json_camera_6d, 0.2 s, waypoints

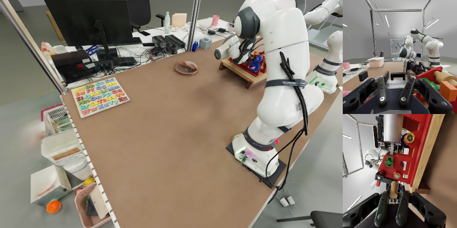R 781 -409 1108, -66 58 -48, -14 53 83, 36. L 602 -528 1086, 84 -37 39, 53 68 -50, 61. Camera 669, 7 -65 -76
{"right": {"position": [0.781, -0.409, 1.108], "rotation": [-0.741, -0.615, 0.269, -0.140, 0.533, 0.834], "gripper": 0.036}, "left": {"position": [0.602, -0.528, 1.086], "rotation": [0.077, -0.631, -0.772, 0.534, 0.680, -0.503], "gripper": 0.061}}

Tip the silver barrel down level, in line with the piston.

{"right": {"position": [0.781, -0.408, 1.102], "rotation": [-0.734, -0.628, 0.258, -0.154, 0.524, 0.837], "gripper": 0.040}, "left": {"position": [0.602, -0.527, 1.088], "rotation": [0.078, -0.629, -0.774, 0.539, 0.679, -0.498], "gripper": 0.062}}
